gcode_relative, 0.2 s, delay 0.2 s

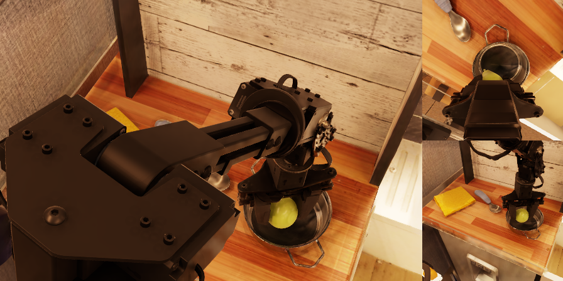R 290 -68 56, -4 1 -100, 60 -80 -3, 31. Camera -6 -124 605, 51 24 -82, 42 -91 0

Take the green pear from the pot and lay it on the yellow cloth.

G91 G1 X1.2 Y43.7 Z-1.1 A-0.3 B-0.4 C3.2 S20.1
